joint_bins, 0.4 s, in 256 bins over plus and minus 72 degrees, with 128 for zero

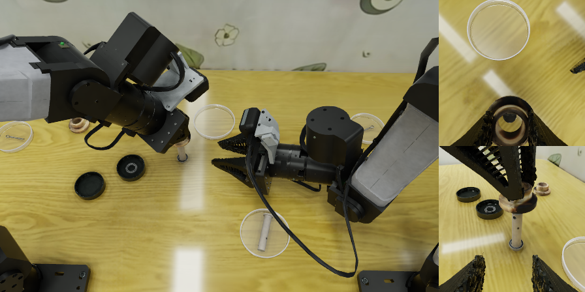R joints 43 107 18 74 -31 -7, 212 5 70, 25 94 -24, 97 -26 -1, 37. L joints -43 79 50 -31 0 -1, 241 82 98, 35 -34 -87, -68 -73 1, 28. Camera -86 1 564, 54 2 -84, 2 -100 0

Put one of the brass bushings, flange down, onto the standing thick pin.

128 128 128 128 128 128 101 128 129 125 131 128 128 0
